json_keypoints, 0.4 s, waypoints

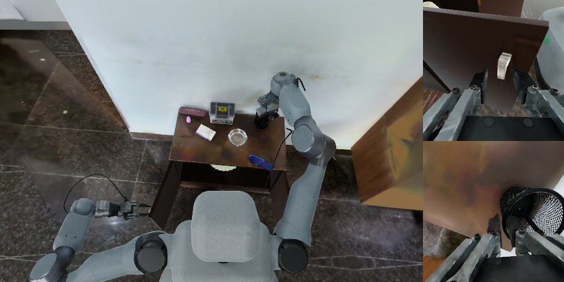R 655 -247 75, 3 2 -100, 91 42 3, 11. L 226 348 -77, 11 -89 -44, -99 -11 -2, 36. Camera -95 28 1207, 49 1 -87, 1 -100 -1
{"right": {"points": [652.3, -249.6, 194.9, 641.5, -253.5, 74.4, 669.5, -240.4, 75.5]}, "left": {"points": [213.5, 455.4, -23.8, 198.8, 345.4, -77.4, 254.2, 351.5, -76.1]}}

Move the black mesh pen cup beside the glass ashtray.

{"right": {"points": [652.6, -251.8, 195.5, 646.8, -252.5, 75.3, 664.9, -244.0, 76.0]}, "left": {"points": [212.9, 455.6, -24.5, 198.3, 345.3, -77.4, 254.2, 351.6, -76.3]}}
